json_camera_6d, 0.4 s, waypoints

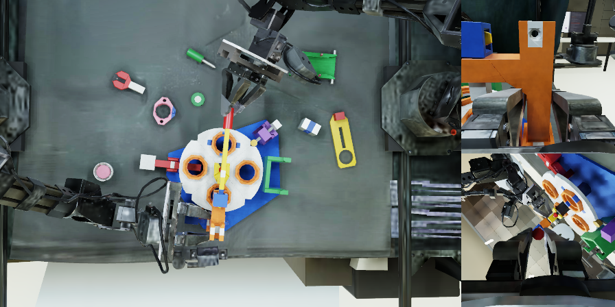R -1 -76 701, -41 89 21, 62 10 78, 16. L -32 140 754, 99 13 6, -13 99 -5, 24. Camera 852, 6 -3 -100
{"right": {"position": [-0.001, -0.076, 0.701], "rotation": [-0.669, -0.446, 0.595, 0.623, 0.101, 0.776], "gripper": 0.016}, "left": {"position": [-0.032, 0.140, 0.754], "rotation": [0.064, -0.043, -0.997, -0.130, 0.990, -0.051], "gripper": 0.024}}

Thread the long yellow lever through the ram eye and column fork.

{"right": {"position": [-0.002, -0.069, 0.699], "rotation": [-0.667, -0.455, 0.591, 0.623, 0.095, 0.776], "gripper": 0.000}, "left": {"position": [-0.032, 0.140, 0.754], "rotation": [0.064, -0.039, -0.997, -0.131, 0.990, -0.047], "gripper": 0.000}}
